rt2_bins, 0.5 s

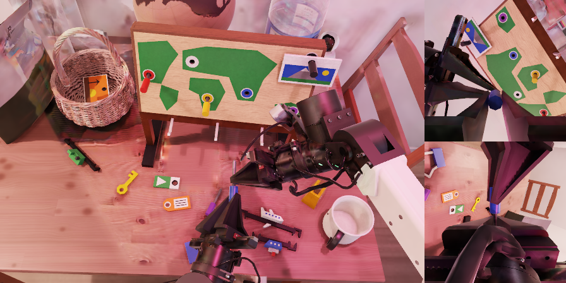R 265 -59 284, 0 79 -61, -16 60 78, 5. L 233 -51 273, 95 -32 4, 22 55 -81, 15. Camera 0 4 849, 52 -3 -85, -1 -100 3

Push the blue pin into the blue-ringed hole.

0 128 128 128 128 128 128 193 128 128 127 130 128 128 255
